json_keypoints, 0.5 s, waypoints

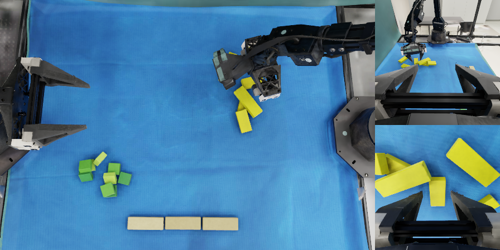R 149 -182 20, -1 0 -100, 96 27 0, 49. L 0 181 278, 0 -99 -10, -100 -1 1, 68. Camera -158 8 801, 23 -2 -97, 0 -100 2
{"right": {"points": [149.6, -181.7, 139.7, 115.7, -190.8, 19.9, 182.2, -172.3, 19.6]}, "left": {"points": [-0.5, 300.5, 290.1, -43.8, 180.9, 278.2, 43.7, 181.4, 277.3]}}

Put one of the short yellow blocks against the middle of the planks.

{"right": {"points": [150.0, -181.1, 133.2, 116.2, -190.0, 13.3, 182.7, -171.4, 13.1]}, "left": {"points": [-0.6, 300.5, 289.9, -43.9, 180.9, 278.3, 43.7, 181.4, 277.3]}}
